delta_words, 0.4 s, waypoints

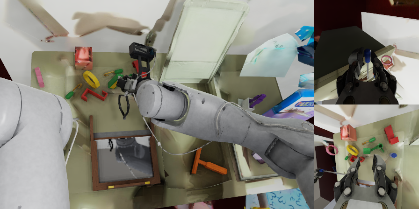R 86 757 387, -30 75 59, 95 32 8, 37. L -310 828 238, 0 86 51, -11 -50 86, 18. Camera 866, 22 90 37, 97 -24 0

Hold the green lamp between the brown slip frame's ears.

R left 7 down 22 away 14 tipaway 0 close 1 L right 0 tipaway 0 close 18
